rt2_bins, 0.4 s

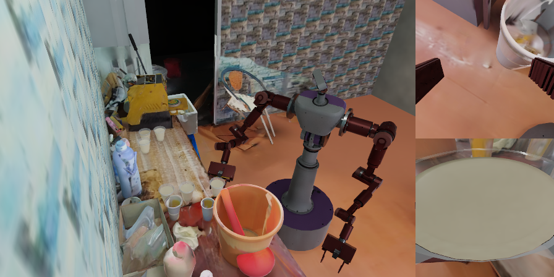R 691 -312 56, 84 33 -43, 36 -93 0, 72. L 522 393 -263, 58 -1 -81, -1 -100 1, 92. Base. Head -55 40. Camera 1663 388 1240, -65 -51 -56, -62 78 0

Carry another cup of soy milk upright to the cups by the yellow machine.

0 128 128 134 128 128 128 63 128 128 128 128 128 128 0 128 128 128 128 128
